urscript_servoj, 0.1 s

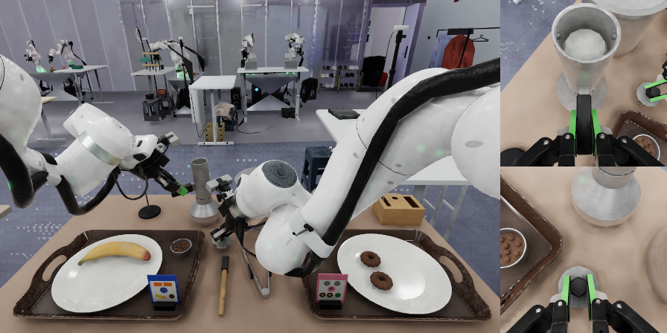R joints 32 21 8 -123 -29 181 22, 510 83 45, 45 47 -76, 72 -69 0, 23. L joints -37 3 26 -125 -55 143 88, 605 214 138, 34 -54 -77, -85 -53 0, 19. Camera -102 -24 555, 90 3 -43, 3 -100 -2
servoj([0.5608, 0.3733, 0.1369, -2.1436, -0.4983, 3.1659, 0.3802]) # right
rq_move(189) # right
servoj([-0.6502, 0.0532, 0.4535, -2.1814, -0.9625, 2.5032, 1.5377]) # left
rq_move(200) # left

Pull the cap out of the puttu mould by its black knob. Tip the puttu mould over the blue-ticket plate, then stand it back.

servoj([0.5827, 0.3825, 0.1124, -2.1433, -0.5052, 3.1789, 0.3942]) # right
rq_move(241) # right
rq_move(255) # left
